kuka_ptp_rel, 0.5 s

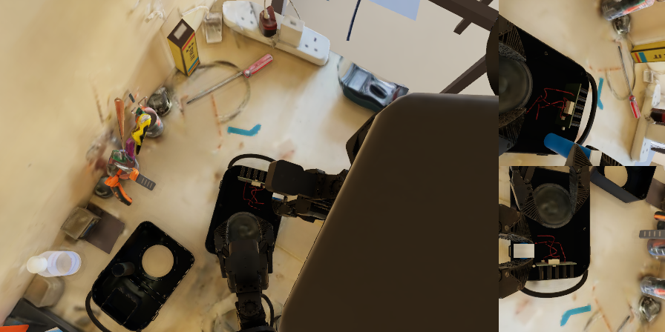R joints 36 -23 28 -135 -30 56 -37, 172 -93 121, 44 11 -89, 27 -96 1, 19. L joints 23 23 -36 -100 -9 15 -12, 212 -19 47, 44 -61 -66, -81 -58 0, 59. Camera 167 32 995, 9 -17 -98, -87 -50 0

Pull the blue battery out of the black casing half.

R: PTP_REL {A1 0.64, A2 -0.21, A3 -0.48, A4 -1.46, A5 -0.41, A6 0.95, A7 -0.42}
R: GRIP(0.0)
L: PTP_REL {A1 -0.10, A2 0.00, A3 -0.09, A4 -0.11, A5 0.00, A6 0.31, A7 0.00}
L: GRIP(58.8)
